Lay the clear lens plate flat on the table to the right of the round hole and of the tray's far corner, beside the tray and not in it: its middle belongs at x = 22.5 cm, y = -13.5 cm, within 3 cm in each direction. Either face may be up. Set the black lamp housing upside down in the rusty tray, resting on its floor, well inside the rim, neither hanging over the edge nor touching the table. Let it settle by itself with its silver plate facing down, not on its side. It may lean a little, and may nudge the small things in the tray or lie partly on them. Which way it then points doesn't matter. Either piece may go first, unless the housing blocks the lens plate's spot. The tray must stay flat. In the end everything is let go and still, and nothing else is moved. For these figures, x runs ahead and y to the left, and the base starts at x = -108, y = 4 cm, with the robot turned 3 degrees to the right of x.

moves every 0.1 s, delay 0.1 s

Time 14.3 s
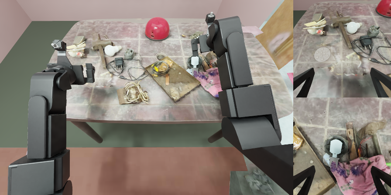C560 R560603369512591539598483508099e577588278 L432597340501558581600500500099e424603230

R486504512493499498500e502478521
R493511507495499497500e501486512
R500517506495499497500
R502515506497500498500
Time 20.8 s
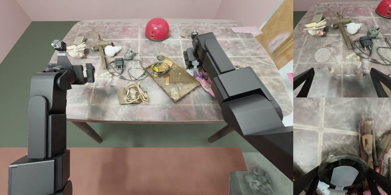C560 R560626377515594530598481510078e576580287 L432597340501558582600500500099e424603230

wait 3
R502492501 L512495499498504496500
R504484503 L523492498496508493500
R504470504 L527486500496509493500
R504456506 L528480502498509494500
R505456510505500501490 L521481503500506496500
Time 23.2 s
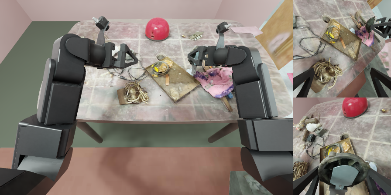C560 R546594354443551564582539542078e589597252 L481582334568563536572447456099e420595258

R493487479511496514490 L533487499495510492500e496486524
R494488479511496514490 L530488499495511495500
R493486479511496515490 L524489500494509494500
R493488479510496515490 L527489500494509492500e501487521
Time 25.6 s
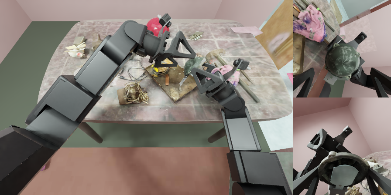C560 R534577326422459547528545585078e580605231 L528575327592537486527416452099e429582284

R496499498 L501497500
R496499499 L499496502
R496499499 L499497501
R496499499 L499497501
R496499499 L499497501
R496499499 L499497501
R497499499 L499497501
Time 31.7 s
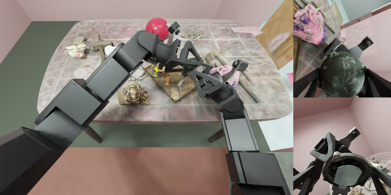C560 R534577322422456545524544586097e582604229 L535578325592537488528416454078e432583284

R537521491496504493500 L486498511505501506490
R542516497495507490500 L487505516510502511490
R535508498498506491500 L492505516509502510490
R531504502497506489500 L497513514507502511490
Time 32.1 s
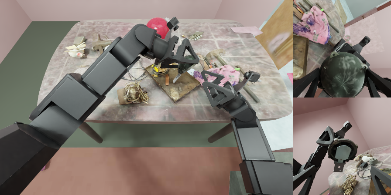C560 R547585319422464551532547582097e589602223 L533578329589545490533423446078e431579287

R530502507496508485500 L499521515510503514490
R536499507497509482500 L500522517511504516490
R538498506497509483500 L501520518511503516490
R535499506497508484500 L501521517511503516490
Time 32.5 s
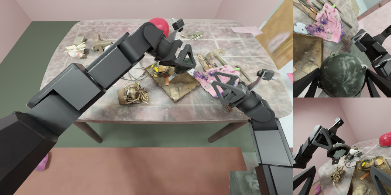C560 R557587322422484561549544575097e595599220 L532588334577564495545441434078e432573293

R535499506496508484500 L503521515511504516490
R536499507496508483500 L505519514511504516490
R536498506497508483500 L505518516511504515490
R536498507496508483500 L504519516511505515490
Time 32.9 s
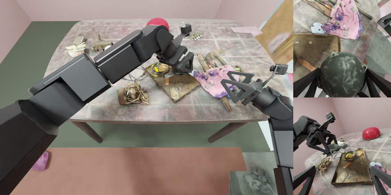C560 R567589325427502568563538567097e601595218 L533596339563578502551460424078e436568298

R536499506496508483500e520485496 L503520516511504516490
R524495504499505489500 L503520516511503516490
R512494500501502496500 L504519516511504516490
R504496500 L504525515510504515490
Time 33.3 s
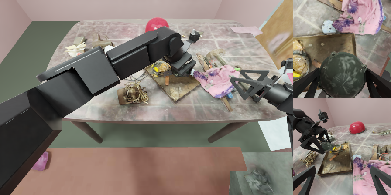C560 R577590327434517573574529560097e607592217 L535606345542590513552488415078e444562303

R505497500 L502531515510503514490
R505497500 L499524510506501509490
R505497500 L497522505501500504490
R505497500 L497521505
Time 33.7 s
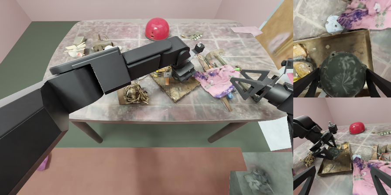C560 R577590327434517573574530560097e607592217 L536615348532593520549502413078e451561305

R505497500 L497524503
R505497500 L497523499
R504497500 L498520498
R502498500 L498515500
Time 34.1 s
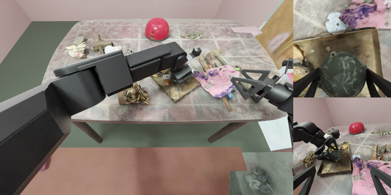C560 R578590327434517573574529560097e607592217 L536622349532593521550503413078e452562304

R501498500 L498512501
R501498500 L499510499
R501498500 L499510498
R501498500 L499510498
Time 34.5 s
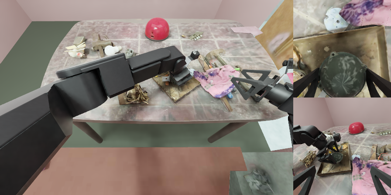C560 R578590327434517573574529560097e607592217 L536626349531593521550503413078e453563303

L499510499
L498508499
L498505499
L499503499
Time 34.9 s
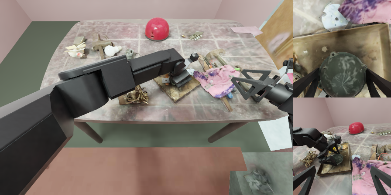C560 R578590327434517573575529560097e607592217 L536628349531593521550503413078e454564303

L499502499
L499502499
L499502499
L499502499
L499502499
L499502499
L499502499
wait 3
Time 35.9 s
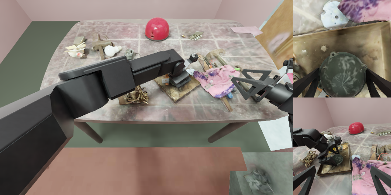C560 R578590327434517573575529560097e607592217 L535629349531593521550503413078e454564303

hold
hold
L500499500501500501514
L500499500501500501514
L500499499500500500514
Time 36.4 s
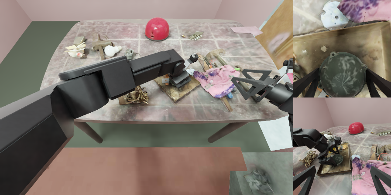C560 R578590327434517573575529560097e607592217 L536629349530593521550504413088e454564303

hold
hold
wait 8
R495499504496500502500 L499484499
R490499507493499504500 L498469498
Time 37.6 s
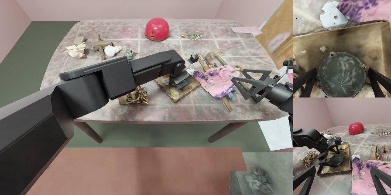C560 R579590327436519574576530558097e607592218 L536628348529593521550504413091e453564303

R483495509493497507500 L500457499
R479494512493497507500 L490455505501499499500
R480491513494497506500 L482455508501497499500
R480492512494497506500 L480460507502496499500
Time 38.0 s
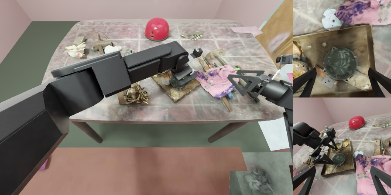C560 R574591330433523570572543554097e607592221 L533615346529594519551502414091e448562304

R480493511494497507500 L473473506501494500500
R479493511494497508500 L468483506499493500500
R479493512494497507500 L462489508498492500500
R478493512494497507500 L458493509498491501500
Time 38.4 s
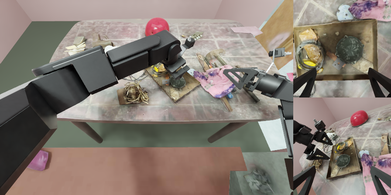C560 R570591333430527567568554550097e607592226 L522609348527594521559501419091e438560303

R477493512493496508500 L460494508498491501500
R477493512493496508500 L462496506498491501500
R478494513494497508500 L462498504498491501500
R478494512493498508500 L461498504497491501500e472490494
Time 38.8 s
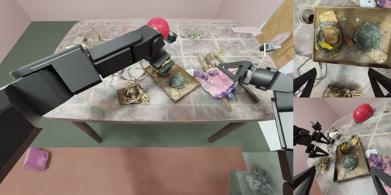C560 R565590337426528562562564546097e605593231 L507608351522595521569500427091e428559301

R478497512492498508500 L460497505497491500500e472487495
R478495512493497508500 L458496508499491502500
R478494512493497508500 L459493509499491502500
R479495512493497508500 L462492508499492501500
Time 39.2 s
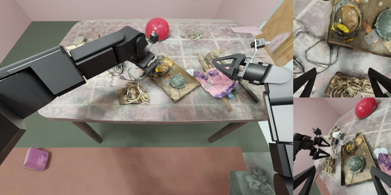C560 R560590340424529558556574538097e603594237 L491610351518597518577497437091e418557298

R478496512492497508500 L461492508499491501500
R479497513492497508500 L458494508498490501500e476483495
R478495513493497508500 L459495508498490501500e478481496
R479496513492497508500 L457493510500491504500
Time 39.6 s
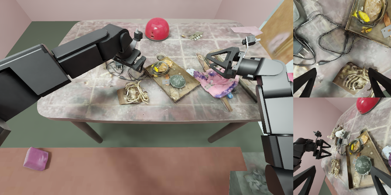C560 R555589344420529553549582530097e600594242 L477610352515598516585496447091e410554295

R478496512492497508500 L460493509499491502500
R478496512492497508500 L460494508498491501500
R478495512492497508500 L457494510498490501500
R478495513492497508500 L454495510498489502500e482481494
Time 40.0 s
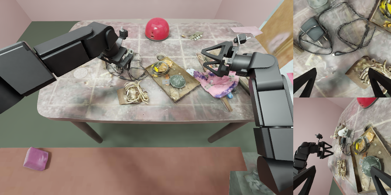C560 R549590347417528548542589520097e597595248 L463609354512598515590496456091e403550292

R478494512493497508500 L454495510498488502500e483480495
R478495512492497508500 L453493512499489504500
R477496511492497508500 L455495510498489502500
R477495512492497507500 L456496509498489502500
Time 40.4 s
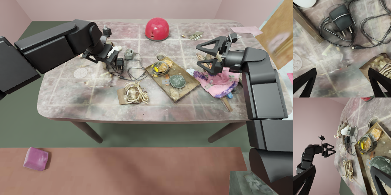C560 R544589351414526544534594511097e593595254 L448609356508599512595496469091e397546290

R477495512492497507500e492494521 L454494511499489502500
R478494512493497508500e493493521 L454493510498489502500e489482496
R479496512492497507500 L454492511498489502500e490481497
R479496512491497507500 L452492511499489504500
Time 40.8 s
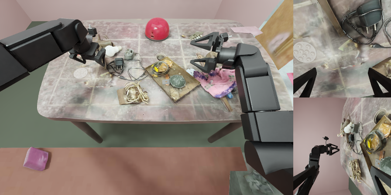C560 R540589354411524540526597500097e591593259 L433609358504600509598497481091e394543287

R476494512492496508500 L453496508498488502500
R476494512493496508500 L455497507498489501500
R477496512491497507500 L458506509498490502500
R477496512491497507500 L462513509499491502500e502495504
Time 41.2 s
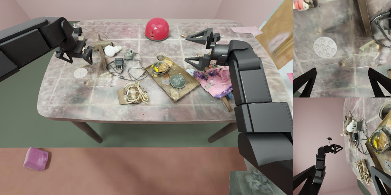C560 R534589358409521535518598489097e587592265 L419611359501600506600499492091e392541287

R477493511493497507500e492491519 L469518507499491501500e505497505
R483494508496497505500e497492514 L478510504499495502500
R486497506496497503500 L489510504
R488497506495498503500 L499513504
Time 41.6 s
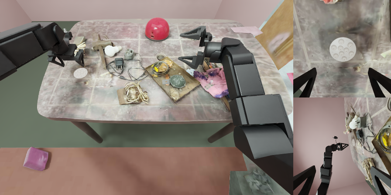C560 R530589361407518532512598482097e585591269 L410616361500600505600500500091e392541287

R487494507496498504500 L500516503
R485492506498498504500 L499516500
R485494505498498504500 L497513499
R487495503498498503500 L497510500
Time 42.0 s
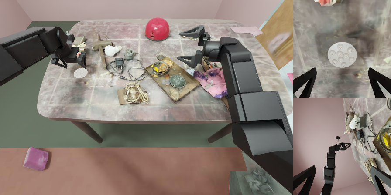C560 R528589362406516531509597478097e584590271 L410621361500600506600500500091e394543288

R488494504498498503500e500493509 L498509501
R488492504498498503500e501492509 L499509501
R490495504 L499509500
R493495505499499501500 L499508500
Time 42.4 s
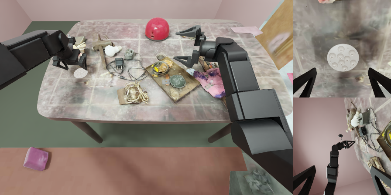C560 R525588362405514529507597475097e584590272 L410624362500600506600500500091e395544289

R493495504 L499505500
R493495503 L499502500
R493494502
R493494502
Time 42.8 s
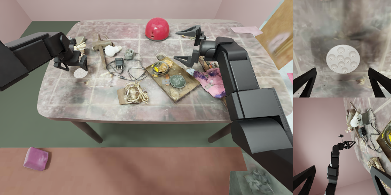C560 R525589363406515529507596474097e584589273 L410625362500600505600500500091e396545289

R493494502
R493494502
R493494502
R496495502
R498497501
hold
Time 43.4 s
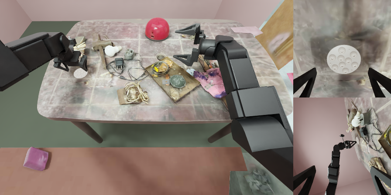C560 R525587363405514529507596475097e584589274 L410626362500600505600500500091e396545289

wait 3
L501505501500500500492
L501509502500500500492
L501512500499499500495
L500508499
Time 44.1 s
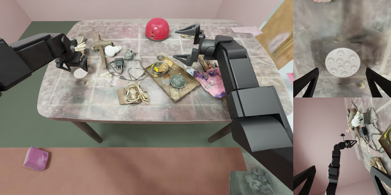C560 R524588363405514528507596474097e584589274 L411628362500600506600500500083e398546290

L498506499
L499505500
L500507499
L501508499
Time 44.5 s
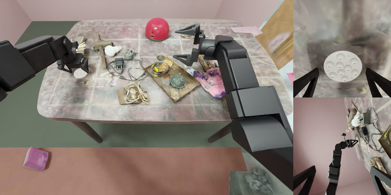C560 R524588363405514528507596474097e584588274 L410631363500600505600500501083e399547291

L500508499
L499504499
L499504499
L499504499
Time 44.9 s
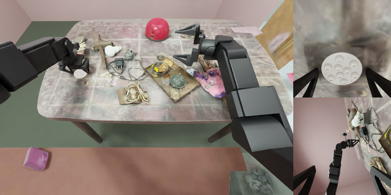C560 R524587363405514528507596474097e584589274 L411632363500600505600500501083e400548291

L499504499
L499504499
L499504499
L499504499
L499504499
L499504499
L499504499
L499504499
L499504499
L499504499
L499504499500500501495
L499504499500500501495
L500504499500500500495
L501504498500500500495
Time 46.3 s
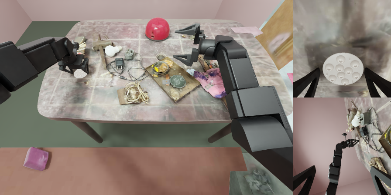C560 R524587363405514528507596474097e584589274 L410632363500600505600500501079e400548291

L501504498500500500495
L502504497499500500495
L502504497499500500495
L502504497499500500495
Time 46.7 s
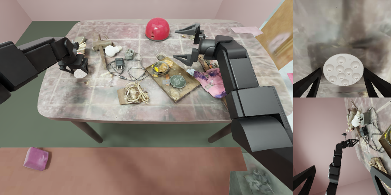C560 R524587363405514528507596474097e584589274 L410632363500600506600500501071e400548292

L502504497499500500495
L501504497499500500495
L502504497499500500495
L501504497499500500495
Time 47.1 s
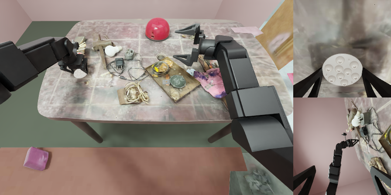C560 R524587363405514528507596474097e584589274 L410632363500600506600500501069e400548292

L502504497499500500508
L501504497
L501504497
L502504497
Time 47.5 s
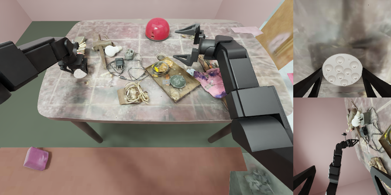C560 R524588363405514528507596474097e584589274 L410632363500600506600500501069e400547291

L501504497
L501504497
L501504497
L501504497
L501504497
L501504497
L501504497
L501504497
L501504497
R498500500500500500495 L501496497
R496500500500500500495 L501489497
R494500499 L502474498
R493499499 L504461501
R493499499 L497463504503502500500
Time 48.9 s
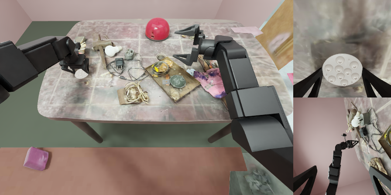C560 R524588364405514529507596474092e584589274 L413628361500600502600500501069e398546290

R493499499 L506461508506502496500
R493499499 L518462504507503492500
R493499499 L520465503507504492500
R493499498 L524471503509504490500
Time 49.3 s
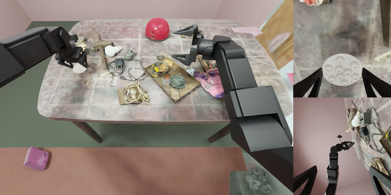C560 R523588364405514529506596474092e583589274 L417618361506599508600494498069e393543287

R493499498 L532477504511504487500
R494499498 L524483502508504491500
R493499498 L524490496507504491500
R492499498 L528488498510504488500
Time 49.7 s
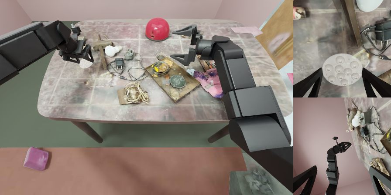C560 R522588364405514529506596474092e582589274 L428612363521596519598480492069e391543284

R492499498 L521488497507504491500
R492499498 L523486498507504491500
R493499498 L528484500510503488500
R494499498 L522487498508503491500e496511489
